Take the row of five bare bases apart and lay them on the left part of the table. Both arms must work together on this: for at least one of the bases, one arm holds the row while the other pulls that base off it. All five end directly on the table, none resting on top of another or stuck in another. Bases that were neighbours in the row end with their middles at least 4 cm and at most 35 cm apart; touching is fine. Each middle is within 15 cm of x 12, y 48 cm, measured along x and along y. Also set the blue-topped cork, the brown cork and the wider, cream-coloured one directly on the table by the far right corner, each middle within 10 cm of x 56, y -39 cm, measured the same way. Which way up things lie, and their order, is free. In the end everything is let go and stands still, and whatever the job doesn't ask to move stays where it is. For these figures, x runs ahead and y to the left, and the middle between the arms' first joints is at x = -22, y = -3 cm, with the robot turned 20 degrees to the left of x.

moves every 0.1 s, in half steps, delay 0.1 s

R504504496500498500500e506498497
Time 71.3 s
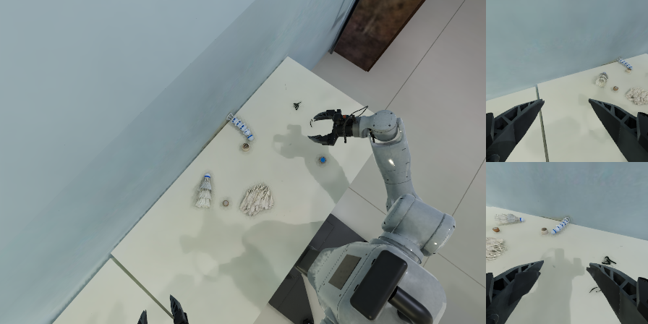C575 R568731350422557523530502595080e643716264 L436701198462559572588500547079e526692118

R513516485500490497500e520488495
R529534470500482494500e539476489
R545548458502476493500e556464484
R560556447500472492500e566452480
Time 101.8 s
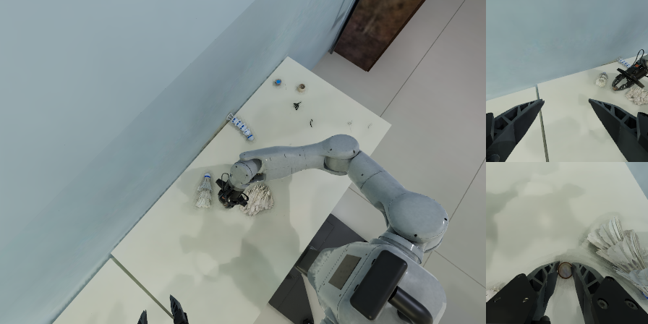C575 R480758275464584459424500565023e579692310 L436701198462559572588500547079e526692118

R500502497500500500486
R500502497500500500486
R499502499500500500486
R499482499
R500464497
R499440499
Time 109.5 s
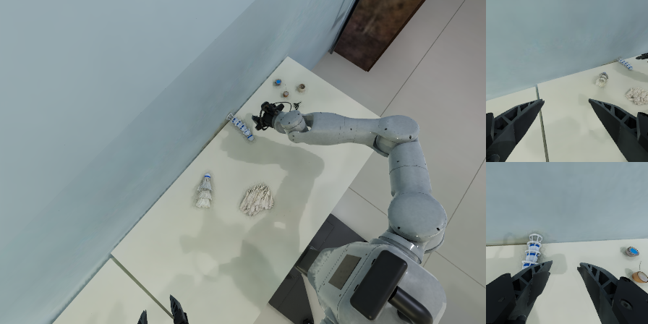C575 R513745366454567557575495566049e618680321 L436701198462559572588500547079e526692118

R482508383493508504500e487516495
R494510394492508500500e489514497
R499508411492506500500e492512497
R502506432494504500500e494508497
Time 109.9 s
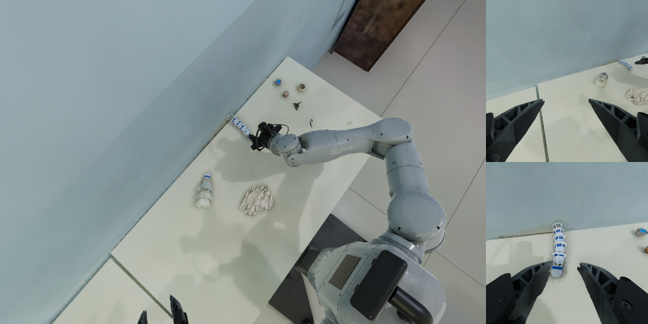C575 R512746349457570557579499562049e616683320 L436701198462559572588500547079e526692118

R503504459e499504499
R501504480e500502500
R502502493
R502502496
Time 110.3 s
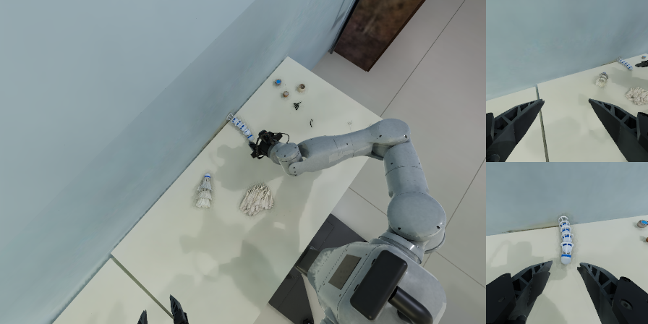C575 R512747344457570557579499561049e615683320 L436701198462559572588500547079e526692118

R500502497
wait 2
R494516508
R487530521
R482544533
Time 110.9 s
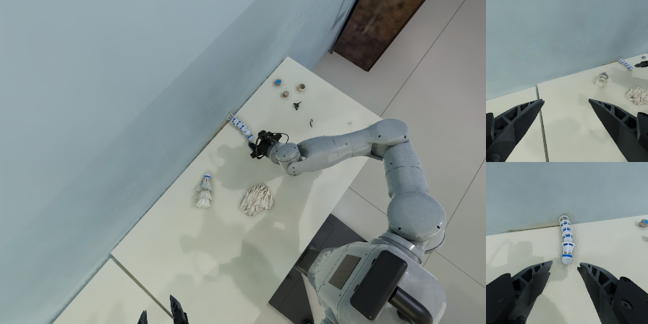C575 R511749345457570556579500561049e614684320 L436701198462559572588500547079e526692118

R477550540
R479544533
R483536526
R490520512499500499460
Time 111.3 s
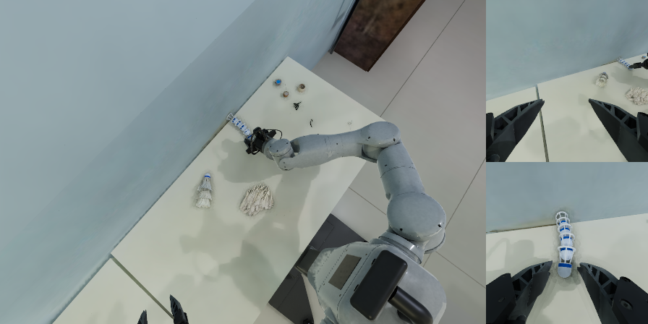C575 R506758352457570556579500561043e610687319 L436701198462559572588500547079e526692118

R497508506499500499460
R499500499499500501472
R499498501500500500487
R500498500500500500487
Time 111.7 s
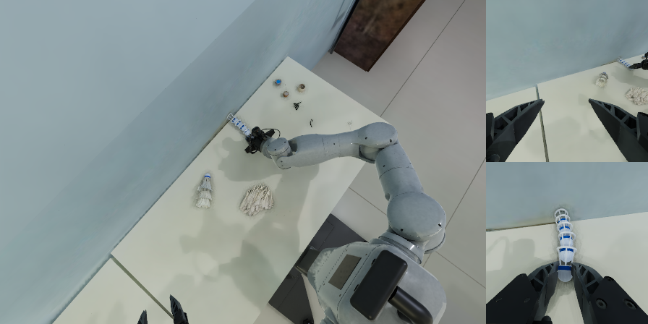C575 R506759352457571556579500561022e609687319 L436701198462559572588500547079e526692118

R500498500500500500487
R509498489
R518496475
R525492463
R530488459
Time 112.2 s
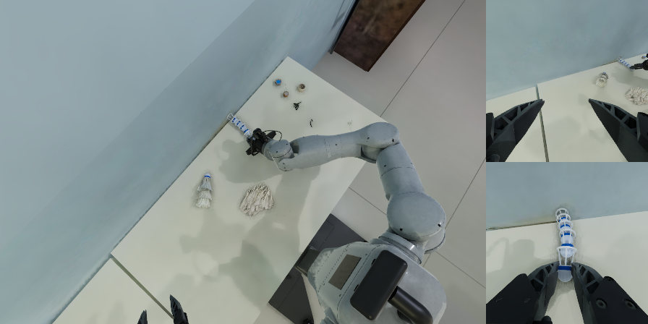C575 R510757347457571556579500561022e612686319 L436701198462559572588500547079e526692118

R522466471
R513444485
R503428494
R500422497
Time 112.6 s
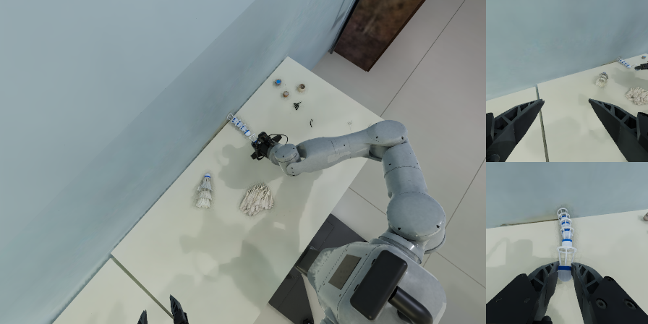C575 R513749344458572556579499561022e615684320 L436701198462559572588500547079e526692118

R500434497
R500444500
R500468500
R499486501
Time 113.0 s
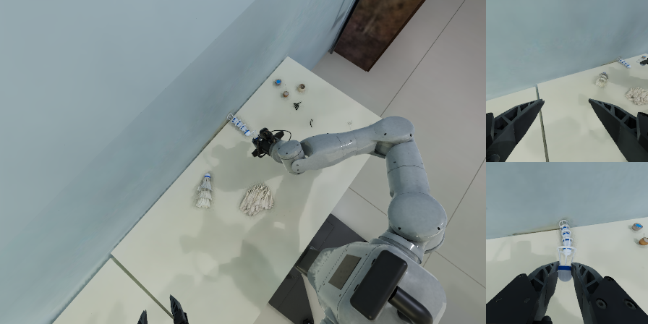C575 R513739343457571556579500561022e617681321 L436701198462559572588500547079e526692118

hold
hold
R490498501501498501490e497502500
R466500499501494504490e480510499
R430504492501488507490e459520497
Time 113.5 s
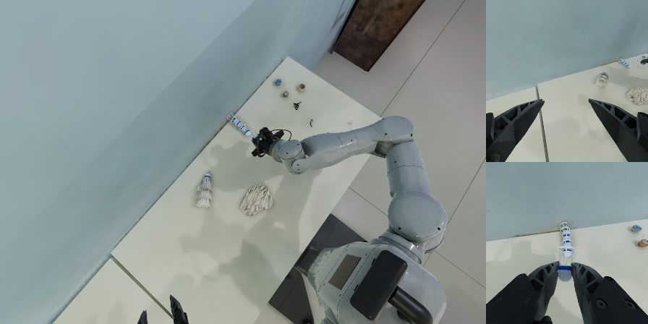C575 R510739343455570555578500563022e614682321 L436701198462559572588500547079e526692118

R397506484501482510490e437528493
R371508470502478511490e417534487
R352510455504474510490e400536478
R338512435503468509490e388536468
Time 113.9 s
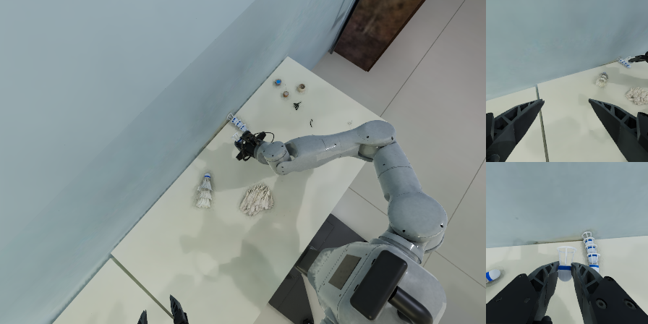C575 R486741337442566549567504574022e600687318 L436701198462559572588500547079e526692118

R333516415501466507490e380532456
R337516395503464506490e376526443
R342516374503462503490e375520430
R355518356501460499490e380512418
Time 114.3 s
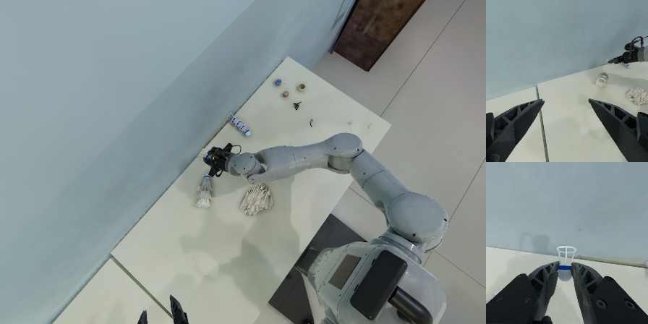C575 R453744317429562533545505589022e577693307 L436701198462559572588500547079e526692118

R374518344500462494490e387502411
R395516341502464493490e399494406
R415514341503466492490e413488406
R437516351502468490490e427484410
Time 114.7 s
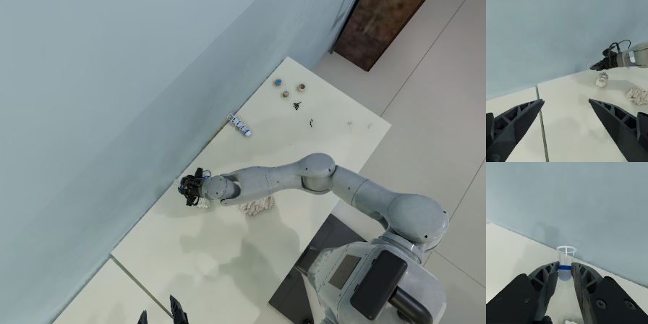C575 R432748286426565514520502598022e557693290 L436701198462559572588500547079e526692118

R455512367502472490490e442482417
R473510391502478490490e457484431
R483506417500484492490e469486447
R490502452500490494490e483490467
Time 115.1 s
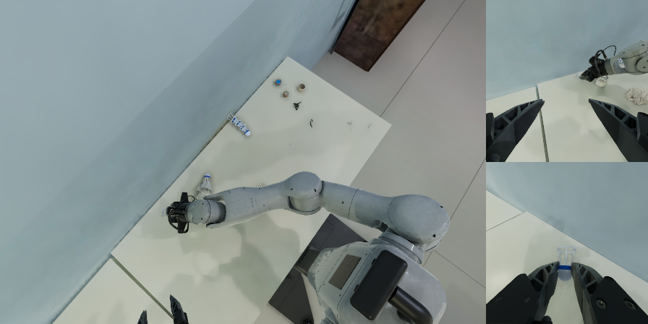C575 R425750262429570502503500600022e548690277 L436701198462559572588500547079e526692118

R495500483e493496487
hold
hold
hold
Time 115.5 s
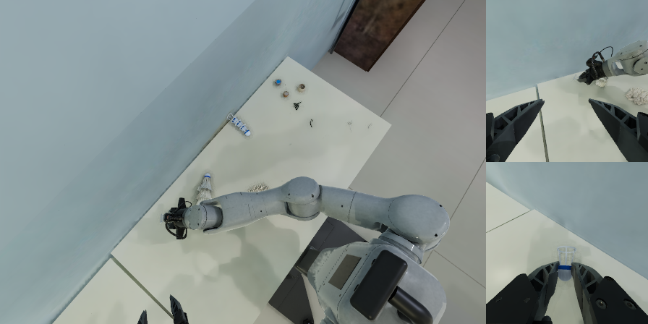C575 R425750260430571501501500600022e546689273 L436701198462559572588500547079e526692118

hold
R500510500
R500524500
R500532500
R504534499
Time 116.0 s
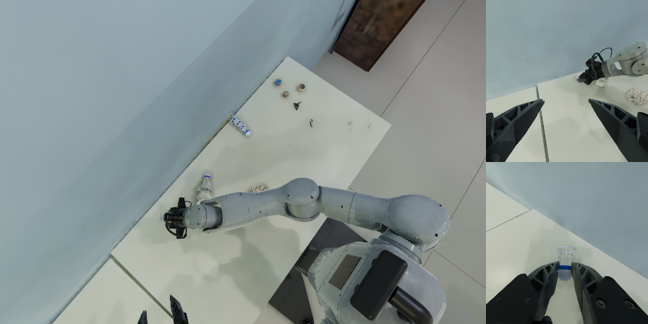C575 R424753261429571501501500600022e545689272 L436701198462559572588500547079e526692118

R504530499
R503528500
R501518499500500500521
R501508499500500500521
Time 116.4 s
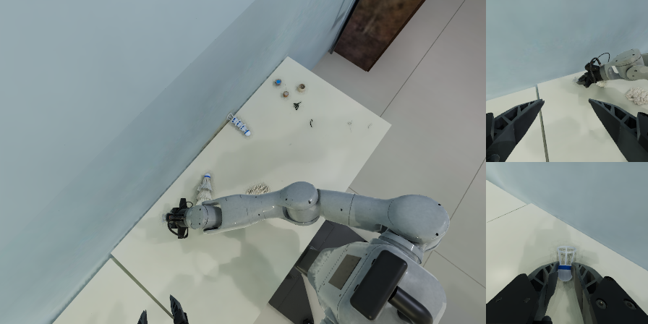C575 R424758261429571501501500600033e545689270 L436701198462559572588500547079e526692118

R503504497500500500516
R501504499
hold
hold
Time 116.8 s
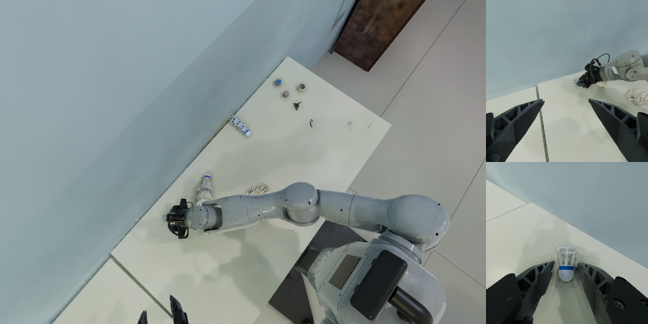C575 R424758261429571501501500600042e545690270 L436701198462559572588500547079e526692118

hold
R504488499
R506474497
R507456499
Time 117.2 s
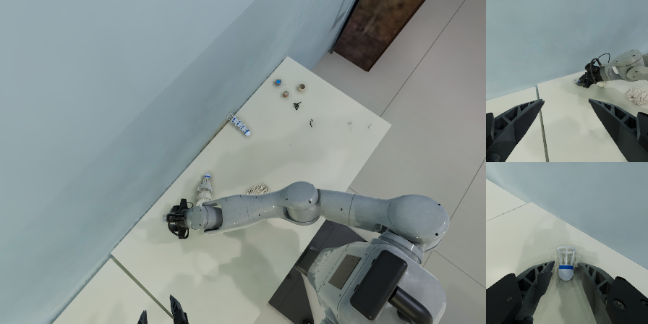C575 R425756260429571501501499600042e546690272 L436701198462559572588500547079e526692118

R510446502
R510450502499500501508
R508460500499500501508
R506478500499500501505
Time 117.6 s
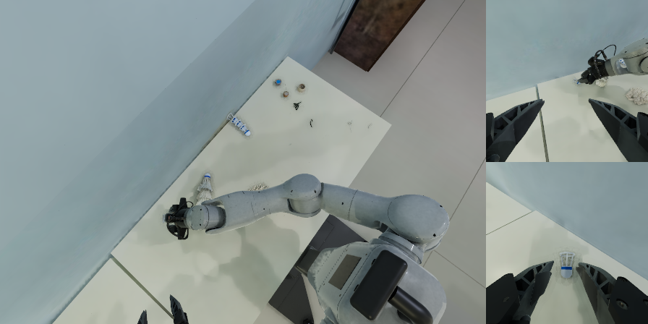C575 R427746260429571501501499600049e548691277 L436701198462559572588500547079e526692118

R503492500
R503502503
R501502504
hold
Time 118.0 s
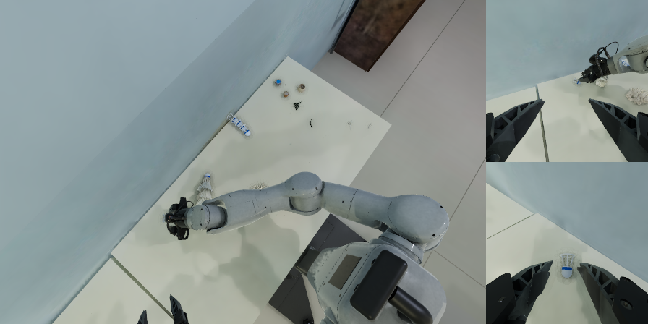C575 R427745260429570501501500600049e549691279 L436701198462559572588500547079e526692118

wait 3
R502500511500502500500e503502506
R506498536501506501500e511502520
R512496571503512506500e523504542
R522496608504518510500e536504562
R538494637505522509500e550502580
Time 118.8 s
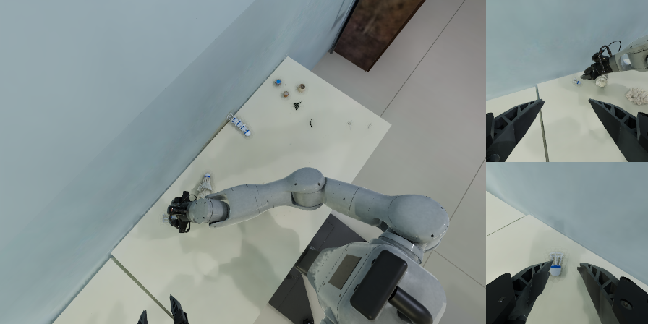C575 R429745272427568506509500600049e554692286 L436701198462559572588500547079e526692118

R557494655505526509500e563498589
R573492664505530509500e577492595
R597496669505532506500e591484595
R617498667503534503500e601478591
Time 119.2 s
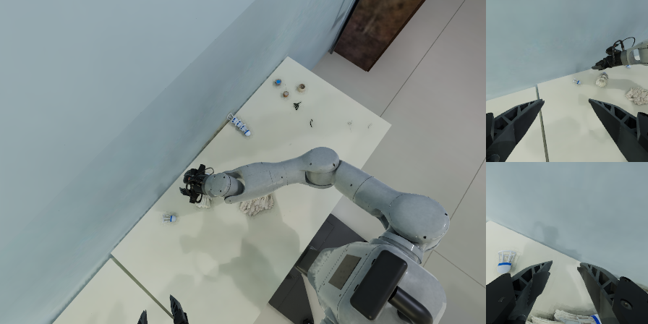C575 R443744305426563524530499595049e568690303 L436701198462559572588500547079e526692118

R636502658500536500500e612472582
R652504643499536499500e618466571
R663508625499536496500e618462559
R666510608496538493500e614458544
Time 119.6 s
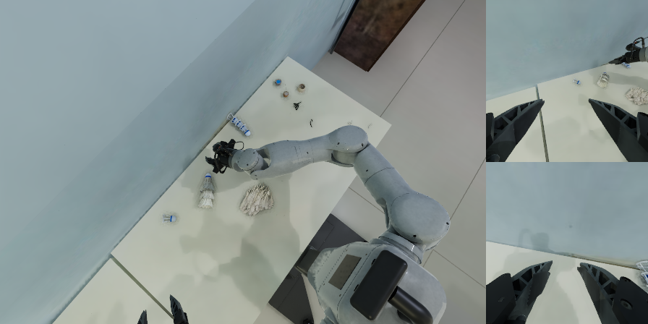C575 R473745334436564542554500584049e590685317 L436701198462559572588500547079e526692118

R661510585495536491500e605460531
R648506565495532491500e596462520
R624506545495526494500e579468511
R594504527496518496500e559474505
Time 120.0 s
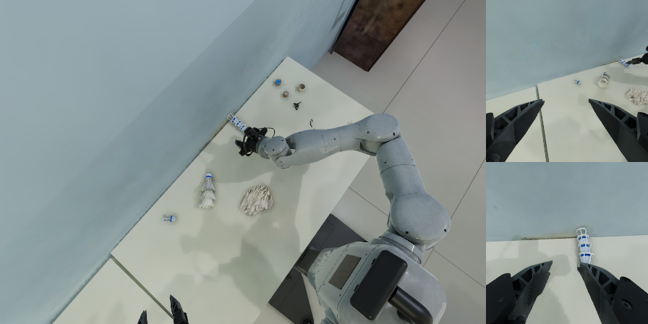C575 R505747349451570553574501568049e608678323 L436701198462559572588500547079e526692118

R557504515499512496500e535484503
R524500505e514494501
R504500499
hold
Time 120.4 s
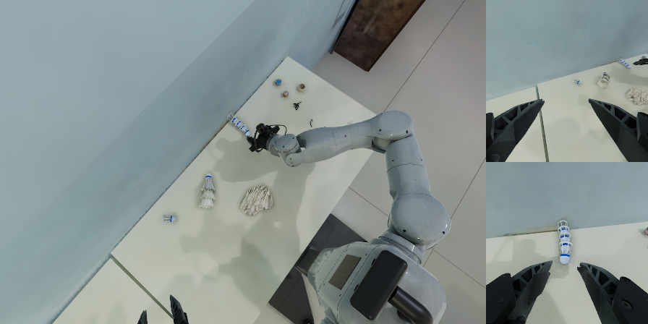C575 R510747350454570554576500565049e613676323 L436701198462559572588500547079e526692118

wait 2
R491514508
R482528516
R474542527
R469552531
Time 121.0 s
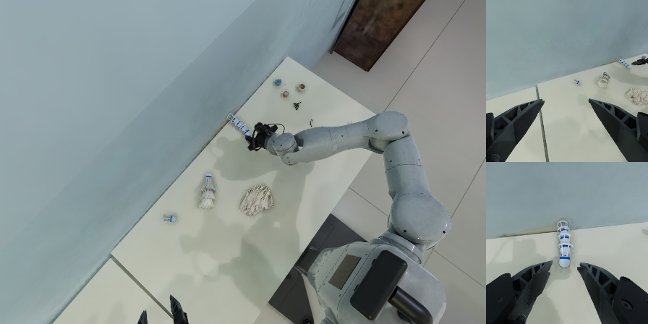C575 R506751354454570554576500565049e610677323 L436701198462559572588500547079e526692118

R475546529
R479538522
R490520512499500499460
R497508503499498499460
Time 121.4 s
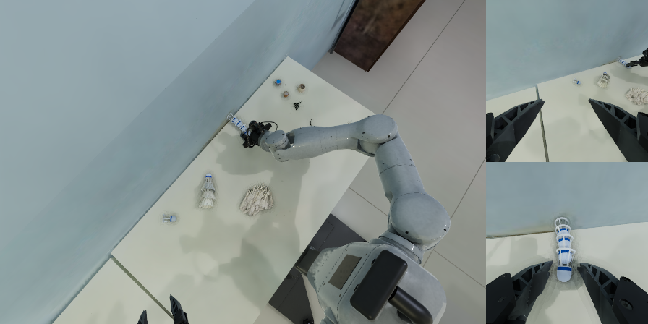C575 R502758358454571554576500565037e605680322 L436701198462559572588500547079e526692118

R499502499500498500472
R500502500500500500487
R500502500500500500487
R500500500500500500487
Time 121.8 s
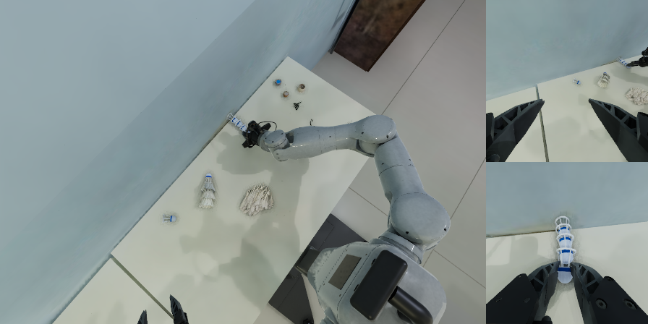C575 R502758358454571553576500565022e605680322 L436701198462559572588500547079e526692118

R509500489
R519498477
R528496466
R531494460
R522470471
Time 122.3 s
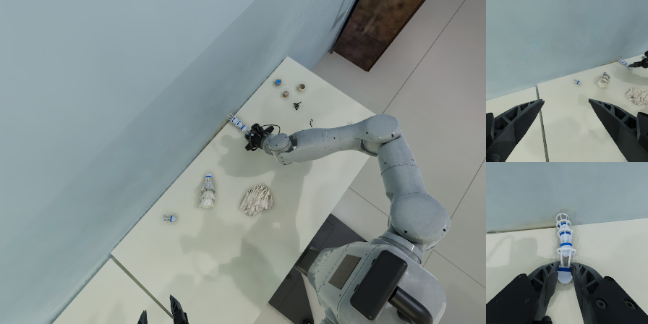C575 R507757353454571554576500565022e608679322 L436701198462559572588500547079e526692118

R512450483
R502434496
R499428499
R500430497
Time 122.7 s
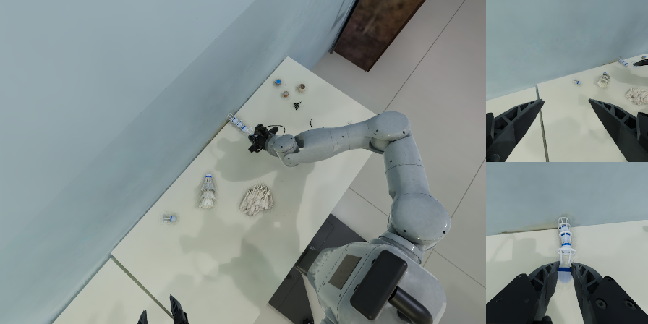C575 R509747350455571553576500565022e613675323 L436701198462559572588500547079e526692118

R499430499
R497430497
R499428499
R499438499
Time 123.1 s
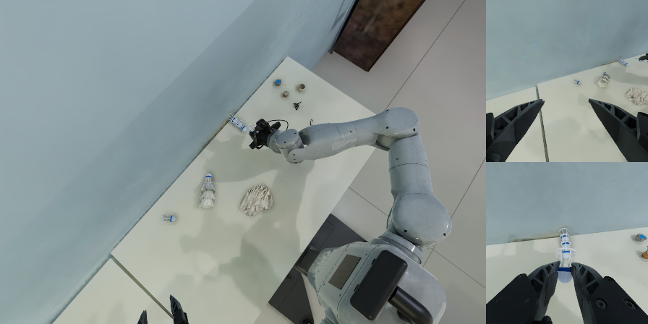C575 R509734350455571553576500565022e615671324 L436701198462559572588500547079e526692118

R499448499
R499472499
R499488501
hold
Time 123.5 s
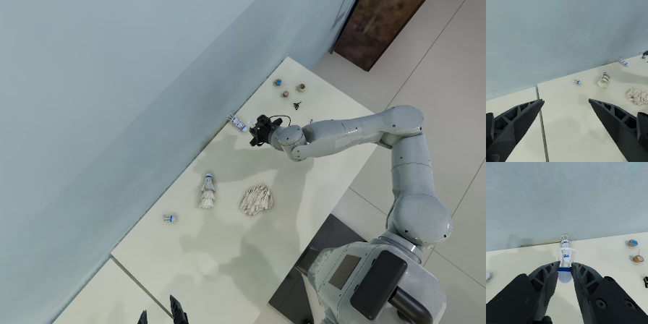C575 R509728350454571554576500565022e616669324 L436701198462559572588500547079e526692118

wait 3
R492500497501498501490e494502500
R466500490504492502490e479510501
R432504476506484503490e456522500
R398508458505476506490e434536496
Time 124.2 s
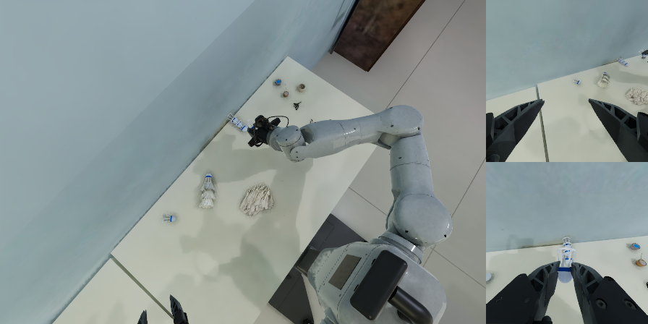C575 R503727348450569553572499569022e611672324 L436701198462559572588500547079e526692118

R376514440508470506490e418546489
R360520420508466506490e404556480
R352526397505464506490e394564465
R350532377504462504490e390568449
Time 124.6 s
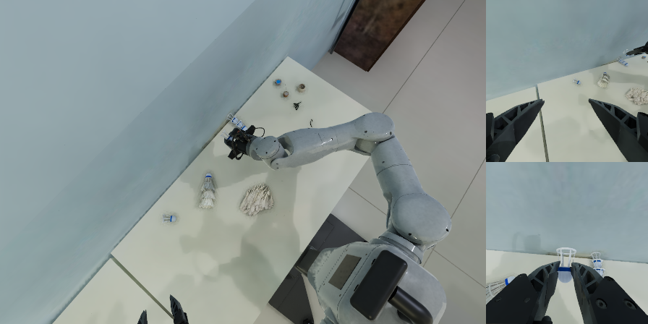C575 R472730331434562542551496586022e591683318 L436701198462559572588500547079e526692118

R355540356503462503490e389570434
R368546338499464501490e393568417
R386550325496468498490e400564402
R403552320495470494490e408556392
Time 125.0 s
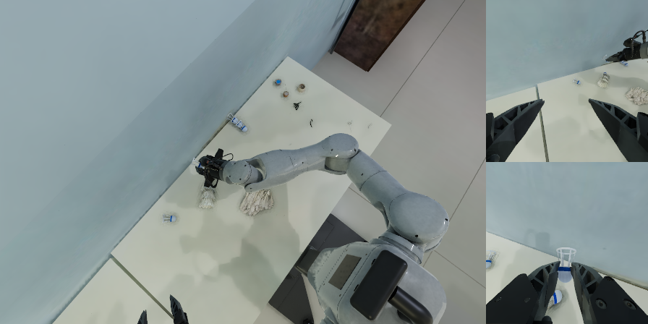C575 R449737304425561527530494595022e574693305 L436701198462559572588500547079e526692118

R422552313492470491490e419548387
R440548318492474491490e432538386
R458544329492478488490e444528390
R476540345492480488490e457518401
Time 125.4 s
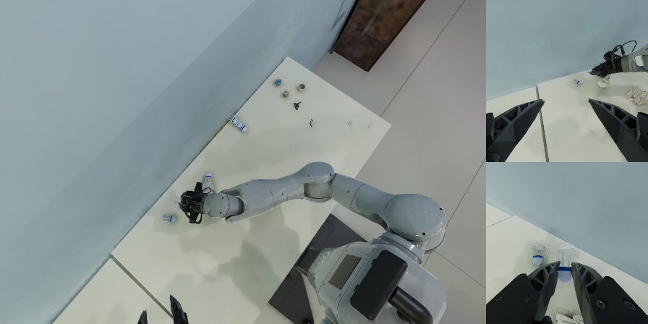C575 R436746269426566511511496599022e560701285 L436701198462559572588500547079e526692118

R485530369490484490490e470510418
R494524402493488490490e480506437
R498512439496492496490e489502461
R500506473e496502484
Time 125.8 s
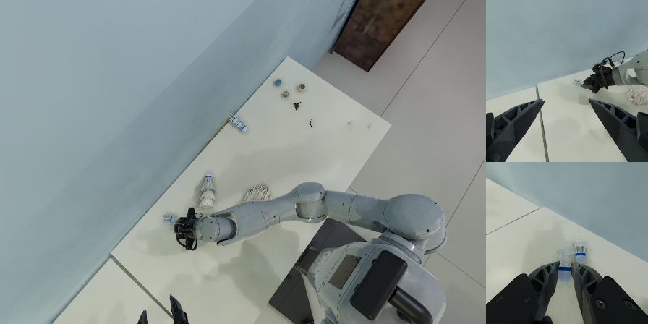C575 R434750249429570501501500600022e555703272 L436701198462559572588500547079e526692118

R502504496
R501502499
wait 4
R499512499
R499524499
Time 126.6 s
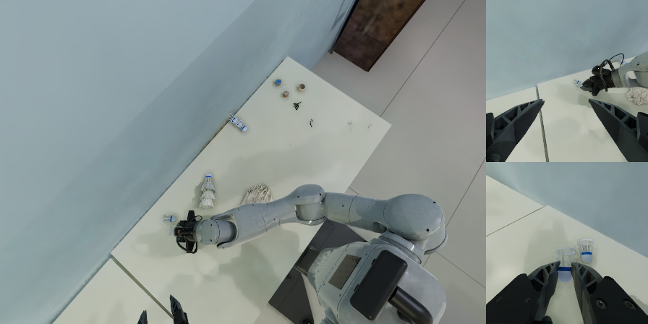C575 R434751249429570501501500600022e555703271 L436701198462559572588500547079e526692118

R501534499
R503534497
R503530497
R501526499e494492503
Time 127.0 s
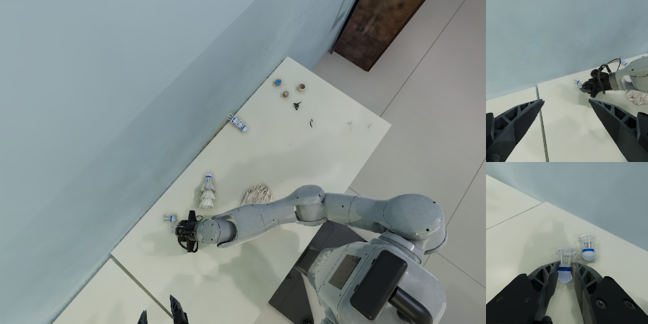C575 R434756249429570501501500600022e555703270 L436701198462559572588500547079e526692118

R500514497500500497521e493492504
R500504503503500497521
R500502503501500499516
hold
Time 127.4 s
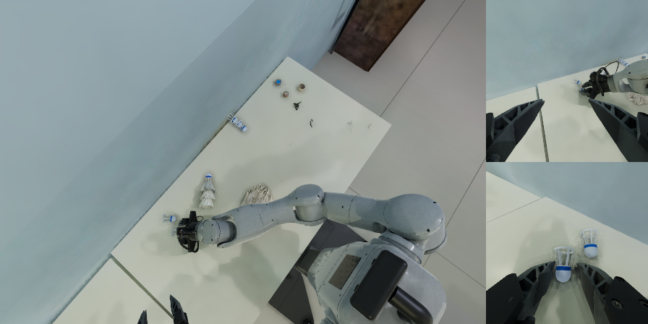C575 R434758249430571501501500600041e554702270 L436701198462559572588500547079e526692118

hold
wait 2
R501484499
R504468499
R504448499
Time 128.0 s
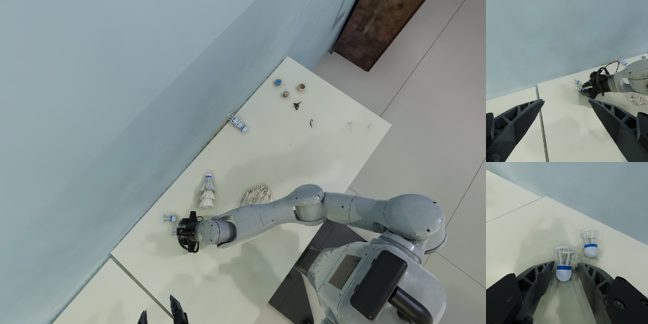C575 R435754248430571501501500600041e555702271 L436701198462559572588500547079e526692118

R506440503
R504434502
R503432503e496486525
R503432503500502503505e493480528
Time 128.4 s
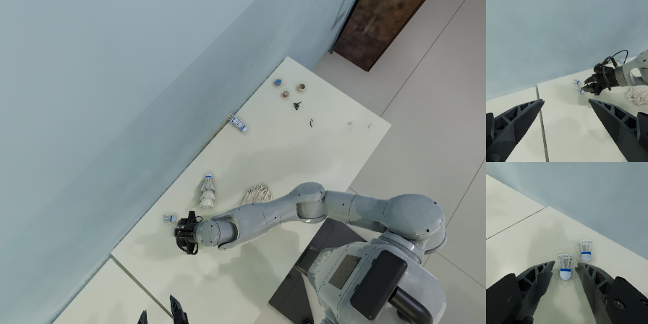C575 R436744247430572500501501600041e555702273 L436701198462559572588500547079e526692118

R501430507503500503505
R501432501501500501505
R501432504
R499442499e488474522
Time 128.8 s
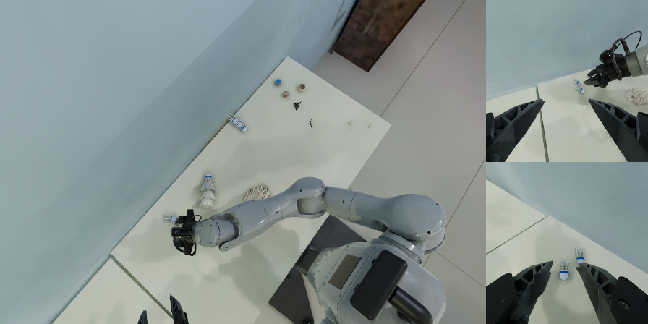C575 R437730248430572501502501600048e553698277 L436701198462559572588500547079e526692118

R499450496e488468528
R498470510
R498488507
hold
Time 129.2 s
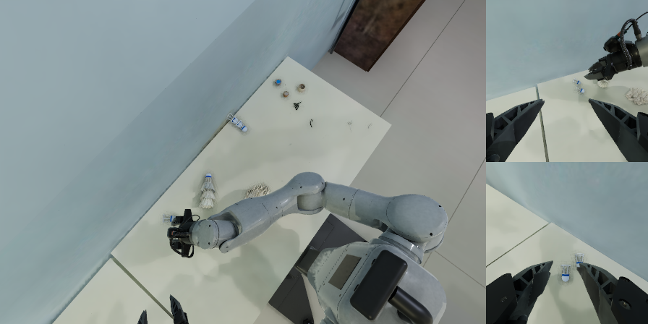C575 R437725248429571501502500600048e552695280 L436701198462559572588500547079e526692118

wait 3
R502504511e505500509
R506510533501504501500e512500522
R512520566501510501500e523500542
R521530598501516501500e533500559
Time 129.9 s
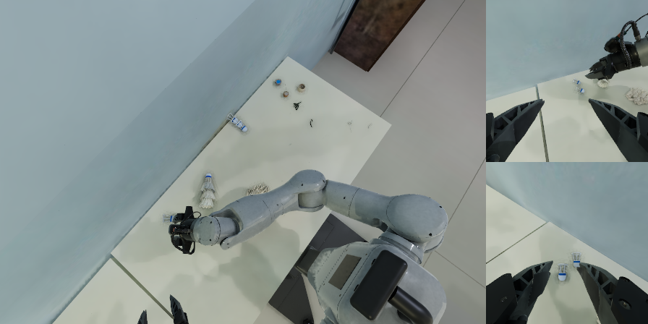C575 R438727254429571503504500600048e555695284 L436701198462559572588500547079e526692118

R532536631504520502500e547496574
R545542654504524502500e559492584
R560544671504528502500e572484589
R578544684504532499500e583478589
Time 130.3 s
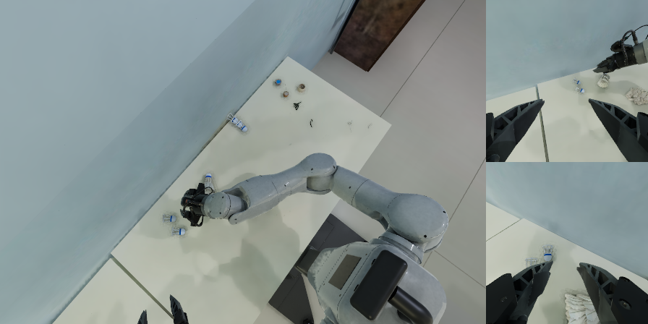C575 R446735283430569515521500598048e566693299 L436701198462559572588500547079e526692118

R597540689504534499500e592470587
R612536688503536500500e602464580
R627534683501538499500e606460570
R635528672500538497500e607458556
